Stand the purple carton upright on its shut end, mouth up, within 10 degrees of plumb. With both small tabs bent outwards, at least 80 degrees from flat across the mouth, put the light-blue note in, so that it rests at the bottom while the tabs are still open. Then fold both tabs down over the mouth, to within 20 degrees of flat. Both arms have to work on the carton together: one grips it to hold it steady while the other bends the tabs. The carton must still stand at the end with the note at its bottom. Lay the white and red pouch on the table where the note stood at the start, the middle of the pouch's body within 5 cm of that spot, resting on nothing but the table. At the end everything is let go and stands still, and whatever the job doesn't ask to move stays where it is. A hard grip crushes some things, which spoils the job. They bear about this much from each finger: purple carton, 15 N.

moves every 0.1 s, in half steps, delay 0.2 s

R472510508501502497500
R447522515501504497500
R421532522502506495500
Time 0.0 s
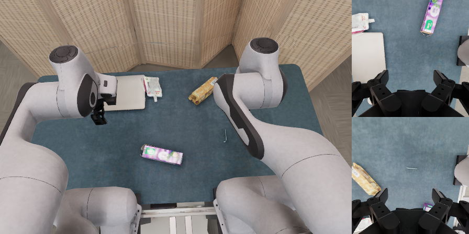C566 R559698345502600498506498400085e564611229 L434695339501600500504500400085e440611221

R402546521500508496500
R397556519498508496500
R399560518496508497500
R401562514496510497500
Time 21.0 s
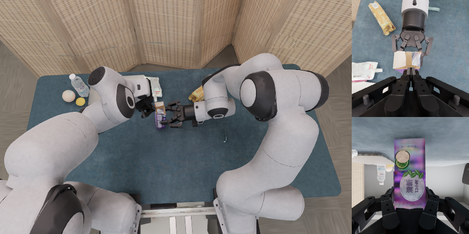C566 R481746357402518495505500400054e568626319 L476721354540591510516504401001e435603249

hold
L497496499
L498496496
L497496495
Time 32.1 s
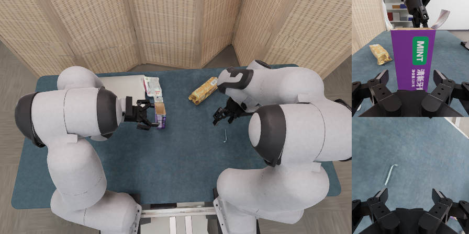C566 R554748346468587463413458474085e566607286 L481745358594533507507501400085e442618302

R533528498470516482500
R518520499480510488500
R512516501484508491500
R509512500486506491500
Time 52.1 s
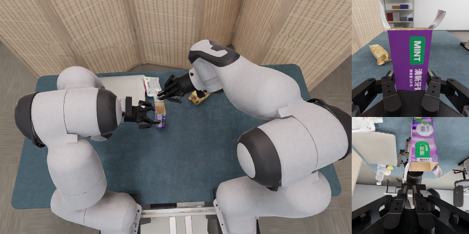C566 R484710365416553488517504402010e557605279 L481745358594533507507501400053e442618302

R494506531494496494500
R493506533496494493500
R495506532497494495500
R494506531497494495500
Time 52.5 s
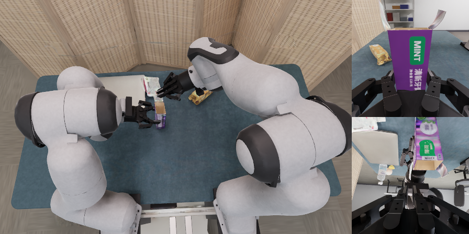C566 R483709367416552488517503401010e557605281 L481745358594533507507501400053e442618302

R495506528497496495500
R498506522496496493500
R500506516496496493500
R499506512496496493500
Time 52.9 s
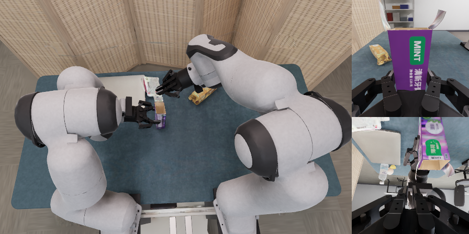C566 R482709370416552487517503402010e557606284 L481745358594533507507501400053e442618302

R501506511497496495500
R500506509497496495500
R500506509497496495500
R500504509497496495500
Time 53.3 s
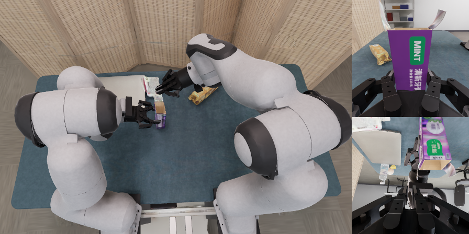C566 R482709371416552487517503401010e557606285 L481745358594533507507501400053e442618302

R499504507
R498502505
hold
hold
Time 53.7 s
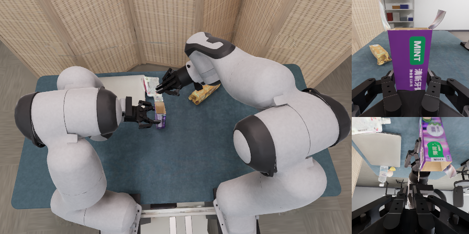C566 R482710372417554485518502402010e557607286 L481745358594533507507501400053e442618302

R500498496
R500496496
R500496496
R500496496
R500496496
R501496497
R501496497
R498514505500500500490
R496530514500500500490
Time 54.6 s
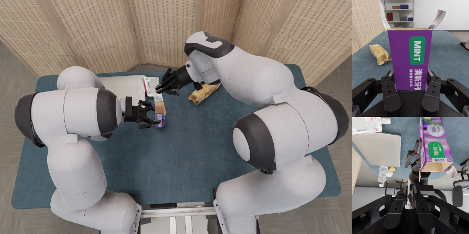C566 R482711372417554485519501402010e557607287 L481745358594533507507501400053e442618302

R494546510502500499491
R493560508
R496554497
R499542485
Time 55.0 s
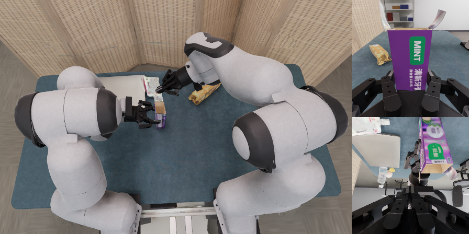C566 R482713372418554484519500402001e556607288 L481745358594533507507501400053e442618302

R501526477
R505514468
R507508462505504502499
R509504457505504502499
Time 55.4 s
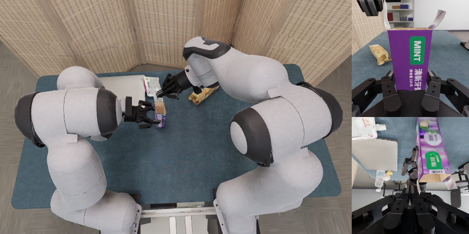C566 R482718370418555482521499402001e556608291 L481745358594533507507501400053e442618302

R508498452506506503499
R509492450506506503499
R508494452506506503499
R508494455506506503499
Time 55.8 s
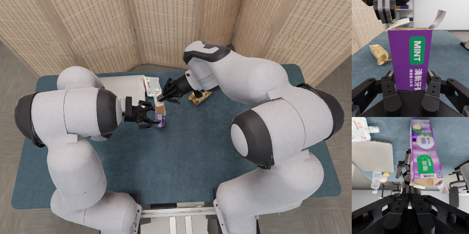C566 R482720365419555481522498402001e556608289 L481745358594533507507501400053e442618302

R504500469509506504499
R502504478509506504499
R500504487506506503499
R501502493506508503499
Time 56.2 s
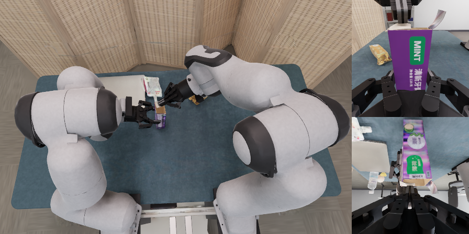C566 R483720361419555481522498402001e556607286 L481745358594533507507501400053e442618302

R502480490506508503499
R504458486506508503499
R508450468508508502499
R512446450506508503499
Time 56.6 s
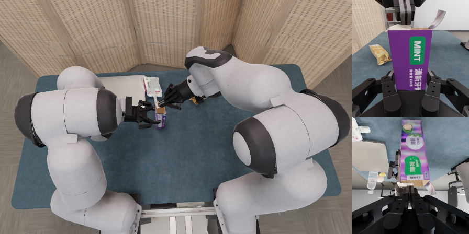C566 R484720360419555481522498402001e556606285 L481745358594533507507501400053e442618302

R518460427504508503499
R521474412504508503499
R520488405503508501499
R519494404504508503499
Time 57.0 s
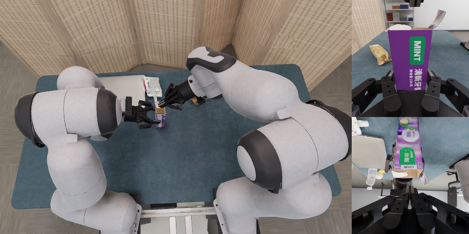C566 R485715355418555482522500402001e557604277 L481745358594533507507501400053e442618302

R514512424504508503499
R508526443505508504499
R503532476505506504499
R498534501506506503499
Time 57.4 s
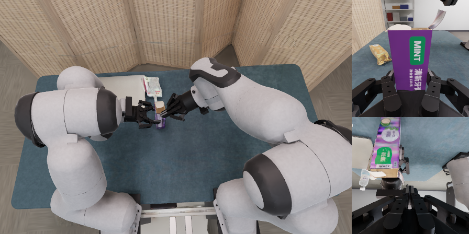C566 R487715344419555481522499402001e558603267 L481745358594533507507501400053e442618302

R494524526506506503499
R489518540506506503499
R485514549505506504499
R484512554505506504499
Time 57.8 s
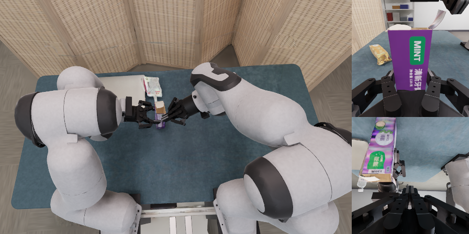C566 R488718342419555482521499402001e558603266 L481745358594533507507501400053e442618302

R484512559504506503499
R486512555502504504499
R490516549
R493518542
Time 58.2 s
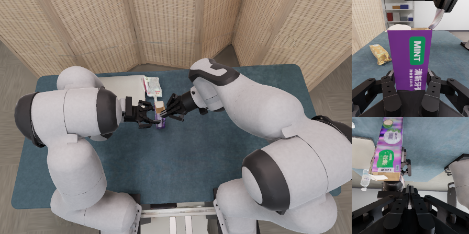C566 R486717347418555483521501402001e558603270 L481745358594533507507501400053e442618302

R496518539
R499516537
R501514536
R502518533
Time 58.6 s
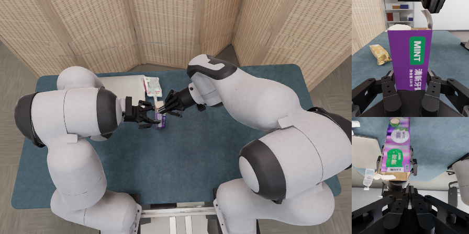C566 R484717351418554483521501402001e557604274 L481745358594533507507501400053e442618302

R502522529
R503522523
R506520520
R507516517
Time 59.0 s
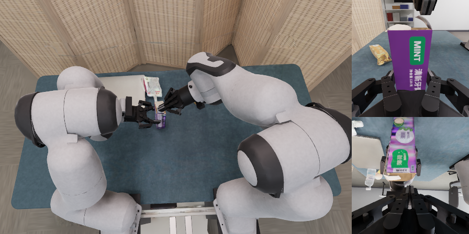C566 R484718353418554483520501402001e557604277 L481745358594533507507501400053e442618302

R506514515
R506512515
R506512515
R505512513
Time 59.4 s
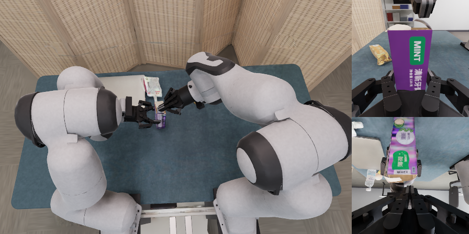C566 R483718354418554483520500402001e557605278 L481745358594533507507501400053e442618302

R503510510
R501506506
hold
hold
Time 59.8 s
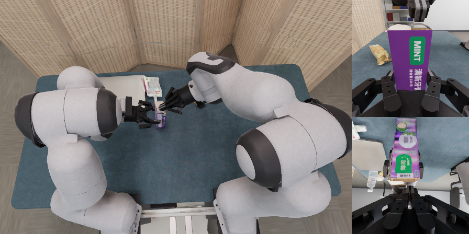C566 R484720355418555484519501402001e557605279 L481745358594533507507501400053e442618302

R497496499
R497496499
R496496497
R496496497
R496496497
R496496497
R498496496
R498496496
R499474498 L500502500500500500532
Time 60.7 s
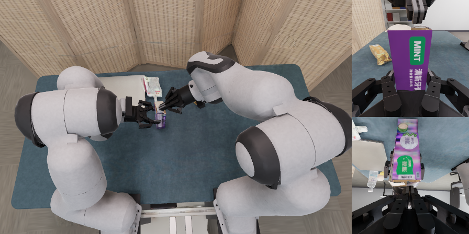C566 R484720356418554484519501402001e557605280 L481745358594533507507501400053e442618302

R499450498 L500502500500500500532
R494440519505484497499 L500502500500500500530
R488436536508470494499 L500502500500500500517
R487454552510456488499 L481494499500500500505
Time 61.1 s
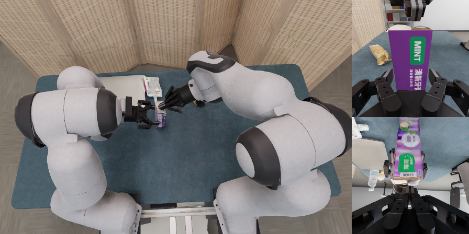C566 R484718357417554485520502402001e557605280 L481745358594533507507501400074e442618302

R486476567509452484499 L462488497
R487504573508448485499 L444482496
R484528577507446483499 L428474493
R483544575505444484499 L420468491
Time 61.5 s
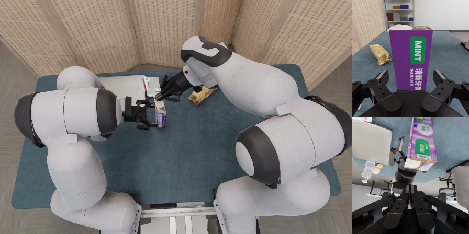C566 R481709363423559475538510408001e556606283 L480745358594533508508501400084e442618302

R482552573507444483499 L421464492
R483554570509442484499 L443468494
R485556569510442485499 L464476497
R488558566512442484499 L482482496
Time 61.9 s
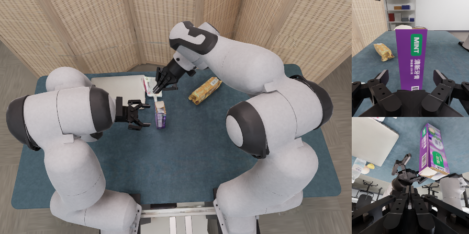C566 R478712372436565460561512421001e554612298 L470743357594532509509501400084e438617302

R491562564512442484499 L492486493498506501500
R495568562513442482499 L492488493496506502500
R496574561513444482499 L492488493497506504500
R498580560513444482499 L492488498
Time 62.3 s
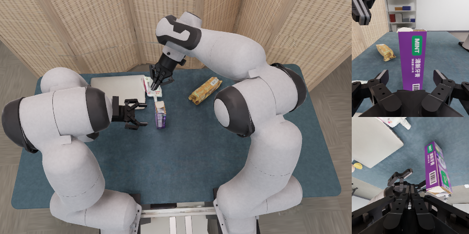C566 R475719380452572450580513442001e549621312 L468742357594532509509502400084e437616301

R500586559513444482499 L491490500
R501594556513444482499 L493494499
R502598555515444481499 L495500498
R505600552515448481499 L497504499
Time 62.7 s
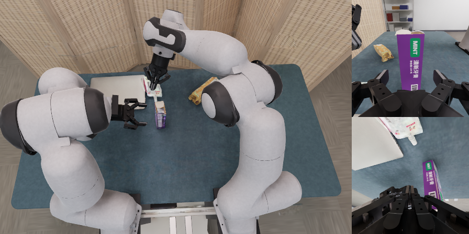C566 R473729386471578445594512467001e543633323 L467740357594533507507501400084e437616299

R508594548514452483499 L499506498
R512580544512460484499 L501506497
R516566539512468484499 L501506497
R520552537510474485499 L501506497
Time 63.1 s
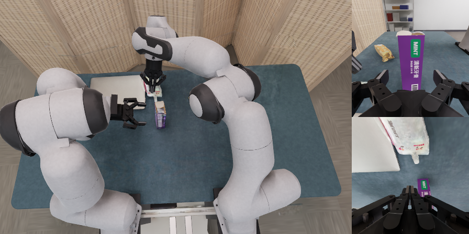C566 R471743390488583445599509492001e536646330 L467739357594533507507501400084e437615299

R522540533510478485499 L501506497
R522532529509482486499 L501504497
R523528526509484486499 L502504499
R525524525508486485499
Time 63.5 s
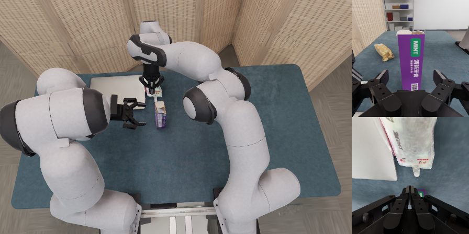C566 R470751392496585447600507504001e532654332 L467740357594534507507501400084e437615299

R524524523508486485499
R524524523508488485499
R524524523507488487499
R524518523507490487499
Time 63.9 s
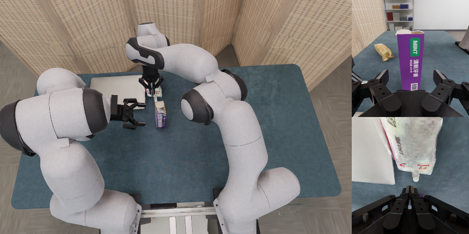C566 R470754393500585448599506510001e531657332 L467740357594534507507501400084e437615299

R526514523507492487499
R525508521505494488499
R525504521505496488499
R527504520505496488499
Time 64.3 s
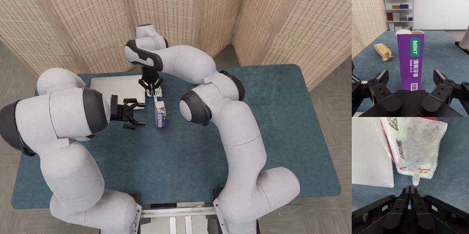C566 R469757393502586449599505513001e530658333 L467740357594534507507501400084e437615299

R526504518505496488499
R519504515504498491499
R510504510503498494499
R505502504
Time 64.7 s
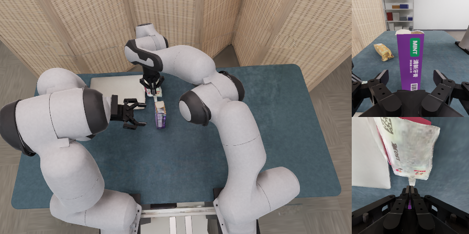C566 R472757395505586450599503514001e529659333 L467740357594534507507501400084e437615299

hold
hold
hold
hold
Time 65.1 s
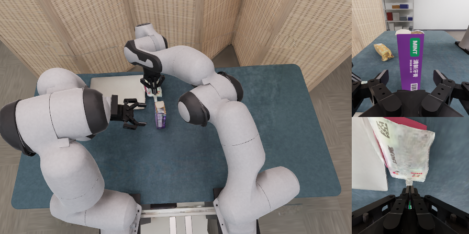C566 R473757396507587451599500516001e529660333 L467740357594534507507501400084e437615299

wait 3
R501514488500500500537
R502528478500500500537
R503538471500498500536
R502544470500498500523
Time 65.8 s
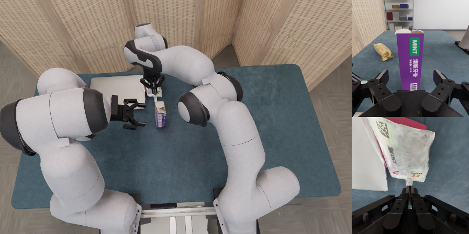C566 R473758396508587451599500515009e528660333 L467740356594534507507500400084e437615299

R503538471500498500510
R503530476
R502520483
R503518485
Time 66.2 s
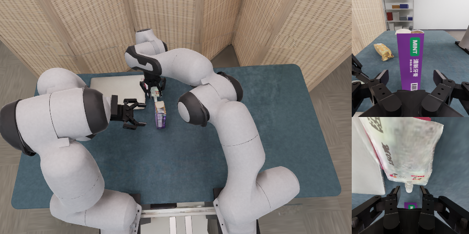C566 R473763392508586450599499516038e528660333 L467740357594534507507501400084e437615299

R503518485
R502520483
R502520483
R501514486
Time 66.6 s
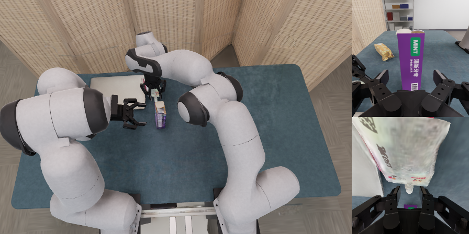C566 R473766391509586450599499516038e528660333 L467740357594534507507501400084e437616299

R502508487
R502504490
R500500491
R500500491
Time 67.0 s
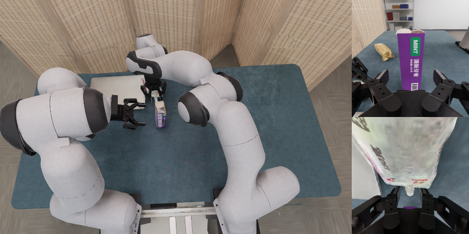C566 R473768390509586450599499516038e528660333 L467740357594534507507501400084e437616299

R500500491
R502498490
R502496490
R502496490
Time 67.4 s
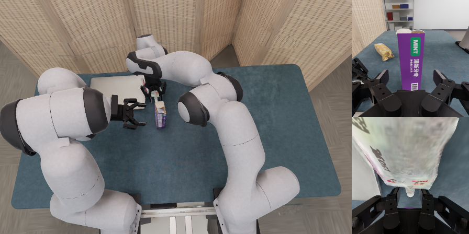C566 R473768390508587451599499515038e528660333 L467740357594534507507501400084e437616299

R502496492
R501496497
hold
R500498504
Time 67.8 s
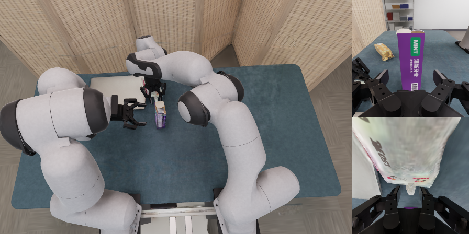C566 R473768389509587451599499516038e529658332 L467740357594534507507501400084e437616299

R502500504
R502502504
hold
hold
hold
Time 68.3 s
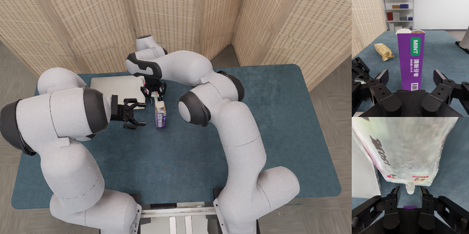C566 R474768389509587451599499516038e529657332 L467740357594534507507501400084e437616299

hold
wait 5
R498502501500500500462
R498502501500500500462
R498502501500500500464
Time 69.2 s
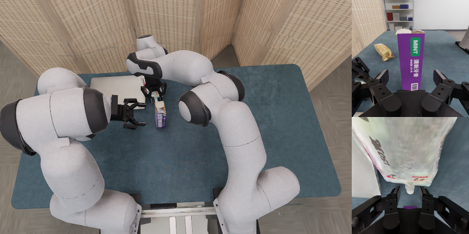C566 R474767389508587451599500516037e529657332 L467740357594534507507501400084e437616299

R498502501500500500479
R499502503500500500484
R499502503500500500484
R499502503500500500484
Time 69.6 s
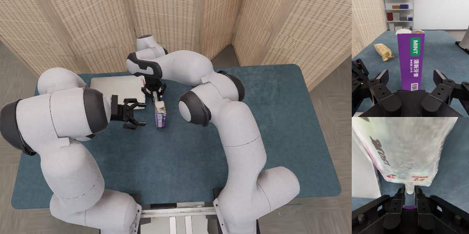C566 R474767389508587451599500516016e529657332 L467740357594534507507501400084e437616299

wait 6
R498476501
R500452500
R500430500
R501410497
R504420495
R505436493
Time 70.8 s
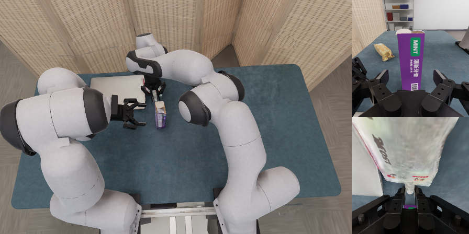C566 R473765390508587451599500516016e529657332 L467740357594534507507501400084e437616299

R506458490
R506472486
R506480486
R506480486
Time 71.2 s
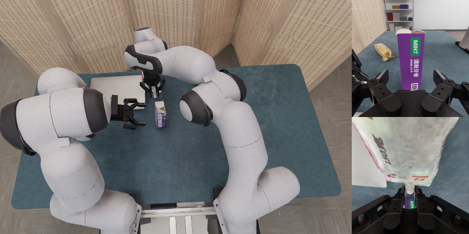C566 R473758391508587451599501517016e530655331 L467740357594534507507501400084e437616299

R506480486
R504482486
R503486489
R502492492
